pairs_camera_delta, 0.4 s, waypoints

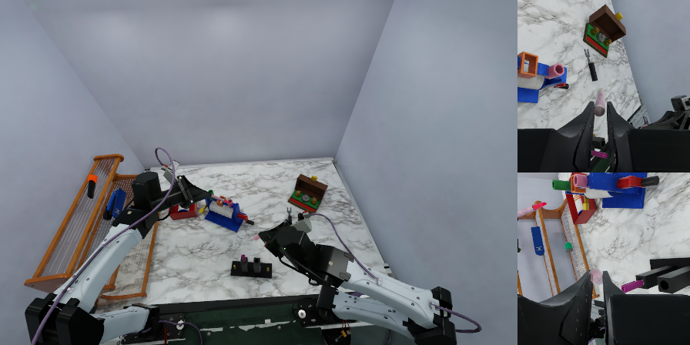R 14 211 686, -44 -24 86, 55 69 47, 11. L -187 78 735, 69 -30 66, 56 -35 -75, 12. Camera 879, -2 -68 -74

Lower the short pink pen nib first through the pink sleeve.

R: position x=+28 y=+54 z=+17 rotation rx=+4.0 ry=+17.8 rz=-16.9 grip=-11 | L: position x=+19 y=-13 z=+10 rotation rx=+6.7 ry=-13.3 rz=+17.0 grip=-12
